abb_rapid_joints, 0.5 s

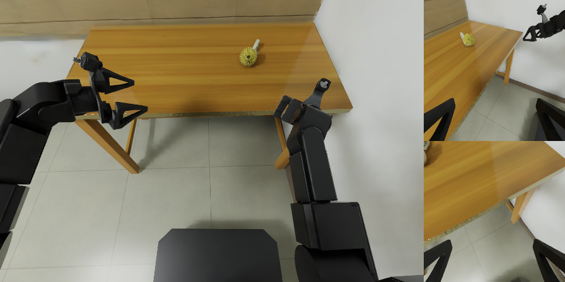R joints -10 -1 3 -93 0 -30 57, 591 -247 96, 67 -24 -71, -44 -89 -11, 99. L joints 15 -37 -6 87 52 -55 -39, 551 220 221, 46 -80 -38, -87 -50 0, 99. Torso joints 40. Base. Camera 217 25 578, 49 1 -87, 1 -100 0
T_ROB_R: MoveAbsJ [-10.0,-0.9,3.0,-93.0,0.3,-29.6,56.5], vmax, fine, tool0;
T_ROB_R: g_MoveTo 98.9;
T_ROB_L: MoveAbsJ [15.4,-37.4,-6.3,87.4,52.0,-55.5,-38.7], vmax, fine, tool0;
T_ROB_L: g_MoveTo 99.3;
Set_torso [40.0];
Set_base [0.0,0.0,0.0];

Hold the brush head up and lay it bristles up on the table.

T_ROB_L: g_MoveTo 99.1;
Set_base [23.0,9.1,0.0];
